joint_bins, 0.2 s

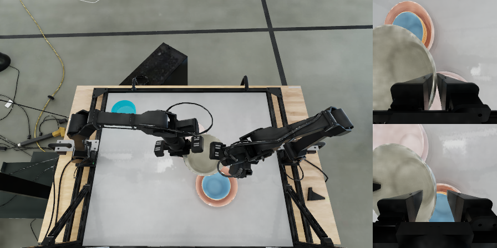R joints 17 84 74 -64 17 -73, -35 -147 181, 20 32 -93, -2 -94 -33, 41. L joints 1 113 102 -60 13 -89, -35 8 167, -21 -33 -92, 1 94 -33, 5. Camera -284 -2 1008, 42 0 -91, 0 -100 -1

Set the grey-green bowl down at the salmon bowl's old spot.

128 129 126 131 128 128 136 128 128 128 128 128 128 0
